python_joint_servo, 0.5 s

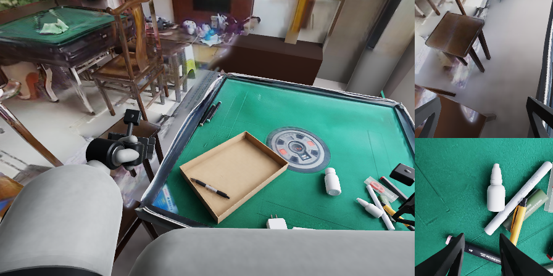R joints -55 94 -90 -102 46 13 -23, 297 -431 86, 24 16 -96, 60 -80 1, 35. L joints 15 41 8 -131 39 55 19, 519 311 104, 74 14 -66, 1 -98 -20, 89. Torso joints 637. Base. Camera 59 57 605, 70 2 -72, 2 -100 -1
right.servo_j([-0.966, 1.644, -1.573, -1.772, 0.796, 0.229, -0.398])
right.gripper.move(0.035)
left.servo_j([0.256, 0.711, 0.133, -2.281, 0.673, 0.965, 0.335])
left.gripper.move(0.089)
torso.move(0.637)
base.move(0.000, 0.000, 0.000)

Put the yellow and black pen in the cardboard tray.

right.servo_j([-0.897, 1.645, -1.530, -1.628, 0.936, 0.140, -0.412])
right.gripper.move(0.032)
